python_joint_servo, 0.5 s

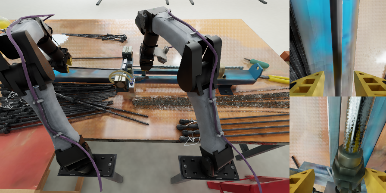R joints 28 134 135 -76 -4 114, 443 20 138, 19 19 -96, -98 -5 -21, 60. L joints 26 125 115 -66 5 -63, 439 427 112, 26 2 -97, 97 -3 25, 36. Camera -82 1 551, 60 2 -80, 2 -100 -1
right.servo_j([0.493, 2.343, 2.358, -1.327, -0.074, 1.998])
right.gripper.move(0.060)
left.servo_j([0.457, 2.187, 2.008, -1.152, 0.093, -1.102])
left.gripper.move(0.036)

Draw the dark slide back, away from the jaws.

right.servo_j([0.467, 2.314, 2.300, -1.332, -0.091, 1.983])
right.gripper.move(0.000)
